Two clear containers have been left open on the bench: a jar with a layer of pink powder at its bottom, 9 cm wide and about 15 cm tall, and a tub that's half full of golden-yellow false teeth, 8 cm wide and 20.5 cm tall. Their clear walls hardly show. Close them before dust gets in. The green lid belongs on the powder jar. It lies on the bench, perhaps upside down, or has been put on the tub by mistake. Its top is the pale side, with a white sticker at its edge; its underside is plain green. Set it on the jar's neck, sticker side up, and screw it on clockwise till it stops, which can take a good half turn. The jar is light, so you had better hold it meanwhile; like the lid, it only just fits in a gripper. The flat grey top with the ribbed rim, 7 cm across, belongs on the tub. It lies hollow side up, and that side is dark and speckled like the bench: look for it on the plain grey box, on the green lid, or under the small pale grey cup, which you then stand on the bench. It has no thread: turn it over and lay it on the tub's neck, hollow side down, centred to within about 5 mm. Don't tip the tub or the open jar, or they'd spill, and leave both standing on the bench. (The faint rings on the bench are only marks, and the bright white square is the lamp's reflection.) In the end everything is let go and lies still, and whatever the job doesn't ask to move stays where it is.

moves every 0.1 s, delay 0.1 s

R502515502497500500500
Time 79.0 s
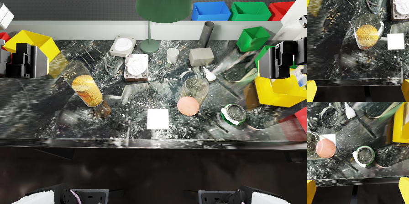C560 R579567307503589545600498496094 L430564307501587550600500498094

R504530504493501500500
R503528504494501500500
R505530506494501500500
R506532508495501499500
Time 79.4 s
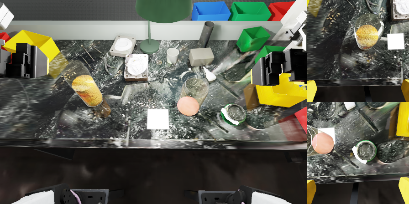C560 R579575307502592538600499496094 L430564307501587550600500498094

R507540508493502499500
R507544509491502499500
R508543510492502499500
R508542510492502499500
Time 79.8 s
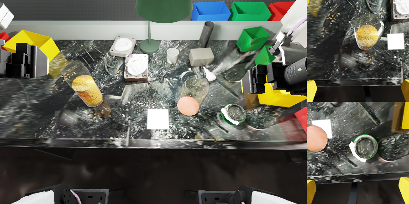C560 R580588308502596529600499495094 L430564307501587550600500498094

R507542509492502499500
R507543509492502499500
R507544508492503499500
R507544507492503500500
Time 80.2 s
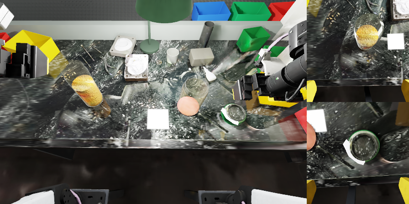C560 R582603310502598519600499495094 L430564307501587550600500498094

R507542507493503500500
R506537506493503499500
R505530505495502499500
R505524504495502499492
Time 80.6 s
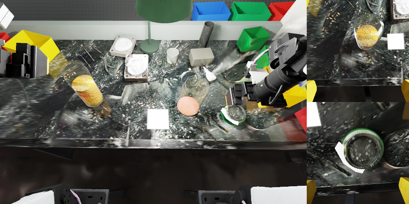C560 R583616311502599510600498494094 L430564307501587550600500498094

R504521502496502499492
R503519500496502500495
R502517498496502500500
R501514498496502500500
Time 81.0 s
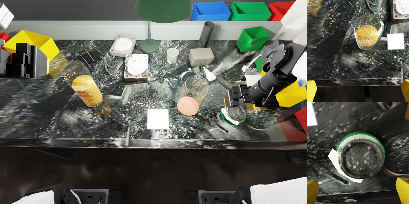C560 R584622313503600507600498493087 L430564307501587550600500498094

R502513498496502500500
R501513497495502500500
R501513496495502500500
R501512496495502500500
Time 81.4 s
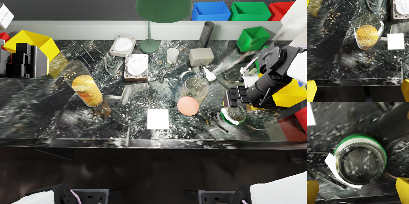C560 R585625314503600505600497493087 L430564307501587550600500498094

R501508496496502500500
R500506495497501500500
R500504495497501500500
R500504494497501500500
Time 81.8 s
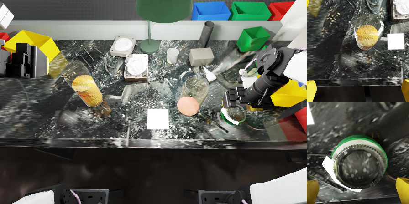C560 R585627314503600504600497492087 L430564307501587550600500498094

R500503494497501500500
R500503494497501500500
R499503495497501501500
R499503496
R499502497
R499501497
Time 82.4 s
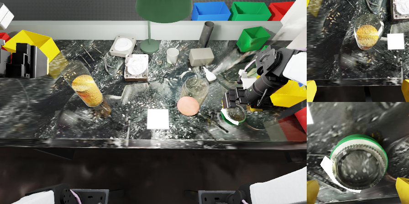C560 R585628313503600503600497492087 L430564307501587550600500498094

R500500497
R500500498
hold
hold
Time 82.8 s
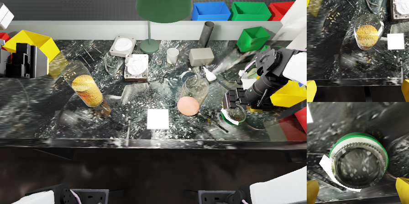C560 R585628313503600502600497491087 L430564307501587550600500498094

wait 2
R501504500498500500500
R502509500496501500500
R502513500495501500500
R502512502496501500500
R502507504498500500500
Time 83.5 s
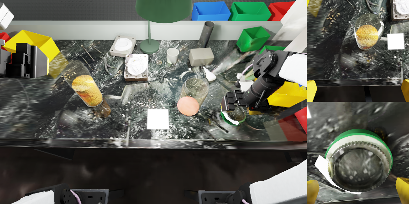C560 R585632312502600496600498491087 L430564307501587550600500498094

R503505506499500500500
R503505506499500500500
R503505507499500500500
R502503507
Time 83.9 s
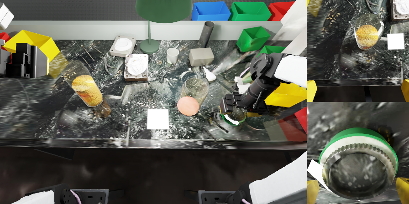C560 R585635311501600492600499491087 L430564307501587550600500498094

R502500507
R502498508
R502498508
R502498508
R502498508
R502498508
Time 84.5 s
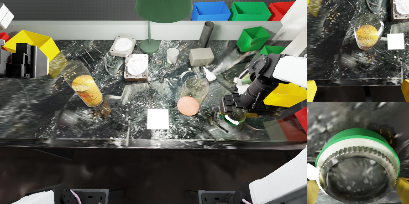C560 R585636311501600491600499491087 L430564307501587550600500498094

R501498506
R501498504
R501498503
R500498503
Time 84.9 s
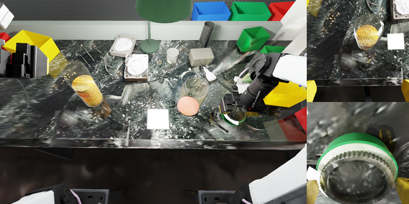C560 R585636312501600492600498491087 L430564307501587550600500498094

R500499502
hold
hold
hold
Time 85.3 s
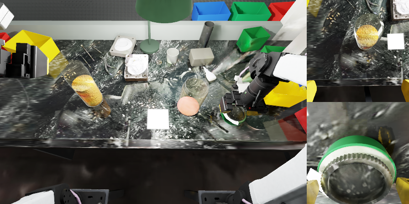C560 R586636313501600493600498491087 L430564307501587550600500498094

hold
R500500499499500500460
R500500499499500500460
R500500499499500500460
R500500499499500500460
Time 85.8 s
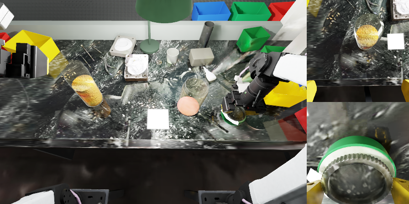C560 R586636313501600493600498491073 L430564307501587550600500498094

R500500499499500500460
R499485499505500499490 L508503500497499496500
R499470499510500498490 L517505500494498492500
R499469499510500498490 L516505499494498492500
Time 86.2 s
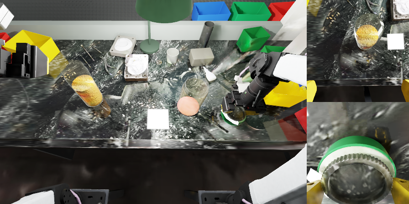C560 R586635313501600494600498491073 L430564307501587549600499499094

R490463495513499502490 L522506499492498488500
R482466490514498507490 L527505497491497485500
R479472487512498509490 L527504497491497485500
R473470489513497512490 L531506497490497483500
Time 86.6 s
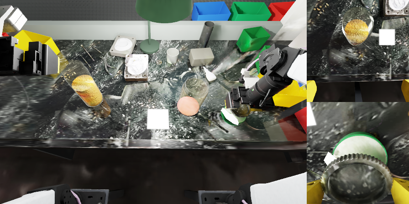C560 R584624312501600507600499491073 L436567308509590542599490501094

R468470490513495515490 L533506496488496482500
R470476490511495514490 L530504496490496484500
R467474490512495516490 L531504496489496483500
R464473491513494517490 L532504496488496483500
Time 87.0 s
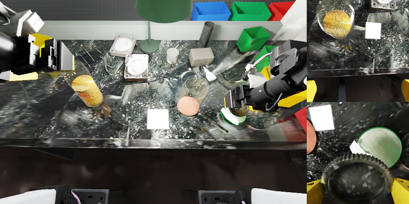C560 R577615309490598519599511493073 L444569308521592533597476506094

R466476492512495515490 L530503496489497484500
R464473493513495516490 L532503497488497483500
R460472493514494517490 L533503496487496482500
R463475494512495516490 L530502496488497484500
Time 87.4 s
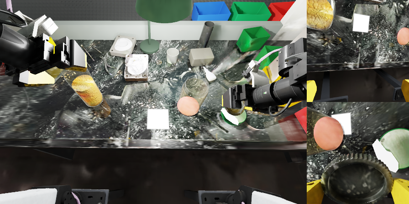C560 R569608307477593529597524499073 L452572308533591524592464512094

R461473494513495517490 L532502496487496483500
R459472496514496518490 L534501496486496482500
R464477497513497516490 L530500496488497484500
R462475500515496517490 L533501496486497483500
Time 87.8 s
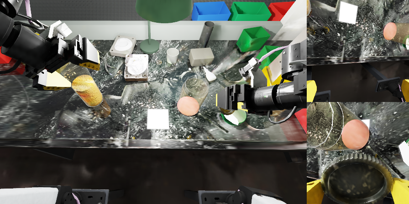C560 R559601305464585538593537506073 L460573309545588516586453519094

R460473502517496519490 L535501496485496481500
R467477503515496516490 L530501496487497484500
R464474505517496517490 L532502498486497482500
R461472507519495519490 L535503499484496481500
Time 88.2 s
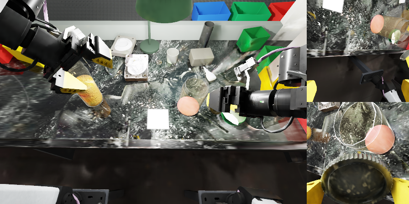C560 R549596304451575545587548514073 L469574308557582508578444527094

R467478506516496516490 L529502499487497484500
R465475508517495517490 L532502500485497483500
R462472511519495519490 L534500500484497481500
R454472510521493522490 L541502500482497478500
